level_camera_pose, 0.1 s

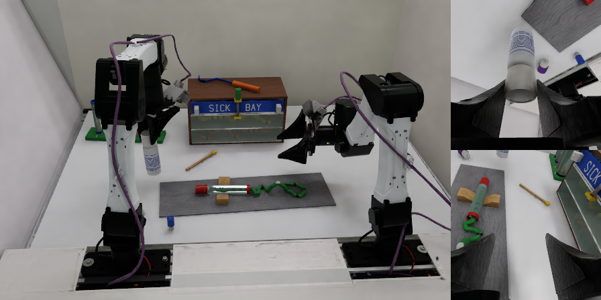R 162 715 1111, -100 4 4, 3 -23 97, 71. L -206 660 1065, 7 100 -5, 77 -8 -64, 39. Camera 822, 0 55 84, 100 0 0
R541679528400504504503477597071 L449665516507600495577492436039

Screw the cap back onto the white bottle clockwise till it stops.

R541678528400504504503477597072 L440666515498600496576499435000
